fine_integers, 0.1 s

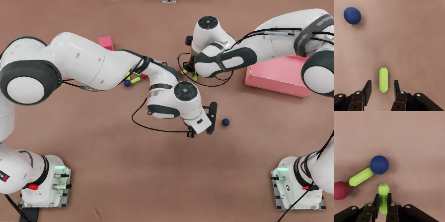R 472 -123 42, 0 0 -100, 0 -100 0, 17. L 189 -105 61, -4 -19 -98, -98 18 0, 42. Camera -107 9 1032, 36 1 -93, 1 -100 0
47222,-12317,4226,-31368,-34,9,1710,18867,-10519,6094,19075,-22945,1831,4192

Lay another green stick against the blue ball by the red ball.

47626,-11711,4015,-31431,-736,13,0,18859,-10526,6095,19062,-22970,1839,4180
